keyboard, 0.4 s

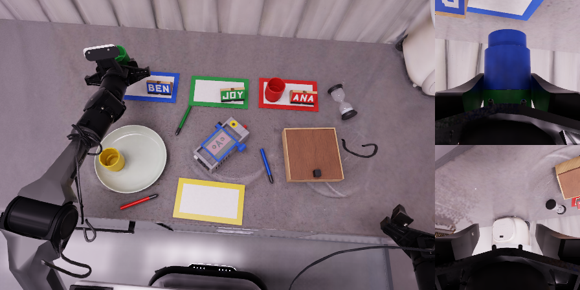R 407 570 49, 42 64 65, -84 0 54, 84. L -260 646 482, -11 49 86, -99 4 -15, 53. Camera 762, 1 94 35, 100 -1 0

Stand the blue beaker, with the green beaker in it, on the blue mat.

L> f18 s1 x41
